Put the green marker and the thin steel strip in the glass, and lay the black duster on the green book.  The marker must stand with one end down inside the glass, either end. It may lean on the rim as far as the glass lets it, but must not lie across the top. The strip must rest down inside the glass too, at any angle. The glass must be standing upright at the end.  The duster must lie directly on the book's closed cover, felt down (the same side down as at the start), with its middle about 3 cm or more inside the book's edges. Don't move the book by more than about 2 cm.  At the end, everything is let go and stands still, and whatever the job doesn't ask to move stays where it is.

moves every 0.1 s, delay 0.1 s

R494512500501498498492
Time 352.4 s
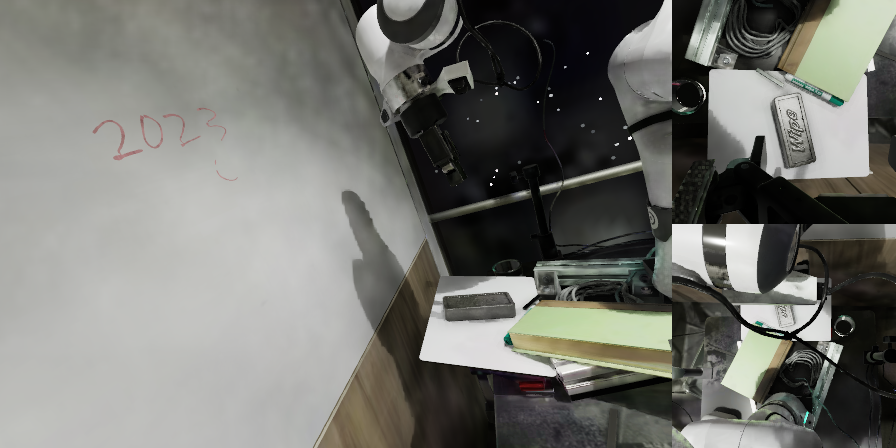C511 R547535399511597478459484410087e638436355

R489524501501497495492
R478546502503493491495
R469565503504490487500
R462578504505488483500
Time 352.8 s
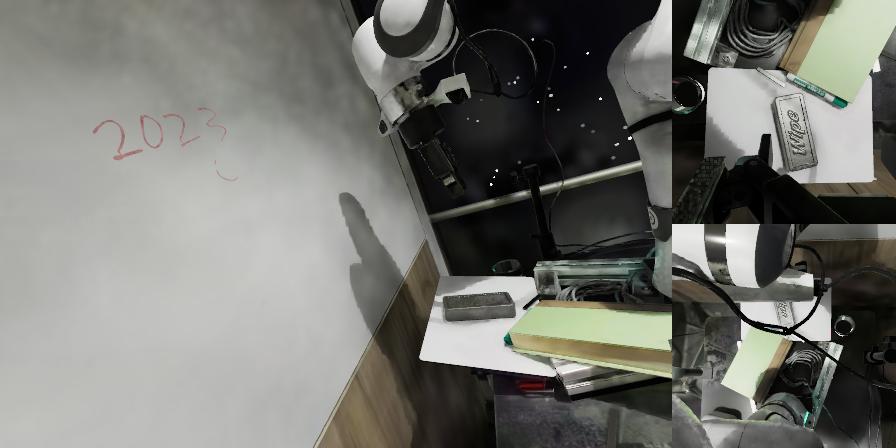C511 R544542398515597480462487409079e631434358

R458585505506488481500
R457579507505489482500
R457572508505491483500
R463555509504493487500
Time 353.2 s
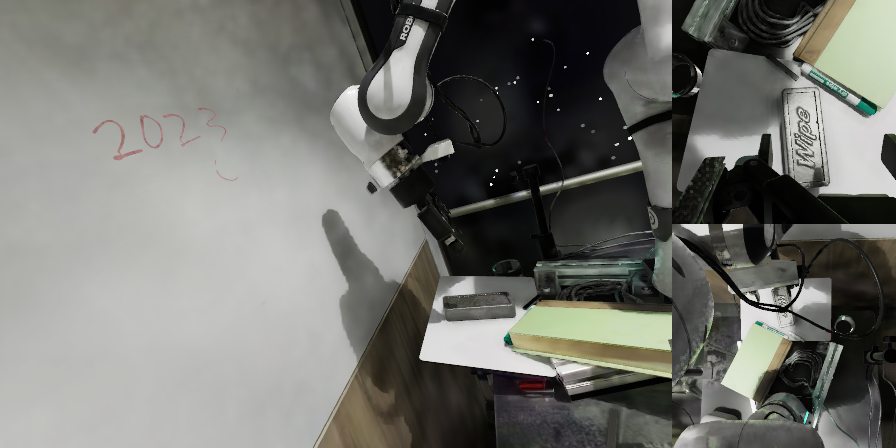C511 R536565398533594487472496404079e605432368

R469541510504495490500
R477523509503497495500
R484509508503499498500
R488500506503500499500
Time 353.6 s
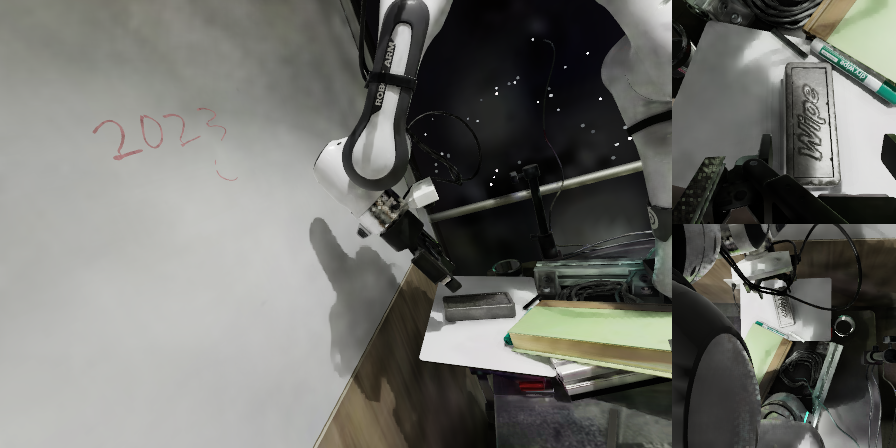C511 R530578398543590490477500403079e585437374

R492496505503500500500
R494495504503500500500
R495496503
R496496503
